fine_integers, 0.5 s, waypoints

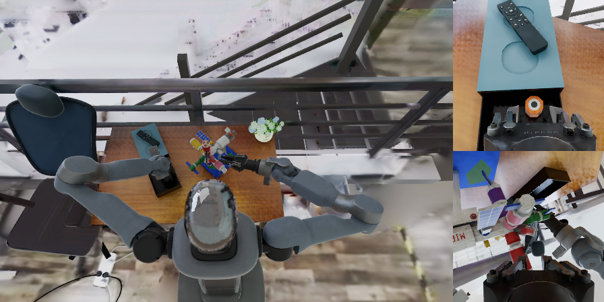R 413 -25 247, 34 92 -20, -86 39 34, 22. L 496 312 55, 47 18 -86, 37 -93 0, 51. Camera -157 -35 1370, 48 -1 -88, -2 -100 0
41339,-2472,24671,-8067,17432,11039,2223,49581,31163,5517,-28905,-5480,-7870,5087

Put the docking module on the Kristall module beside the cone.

41354,-2488,24664,-8062,17435,11032,2275,50304,31311,4485,-28912,-5463,-7902,5158
